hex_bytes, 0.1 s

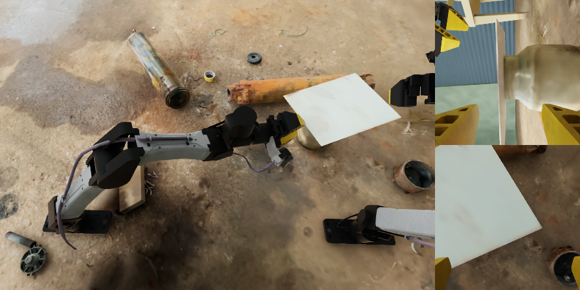R 474 437 341, 1 89 45, 100 0 -4, 94. L 218 547 323, 98 6 17, -6 100 1, 51. Camera 744, -1 89 45, 100 1 0

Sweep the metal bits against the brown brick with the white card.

8008008008008008000007F679F7A2800800800734
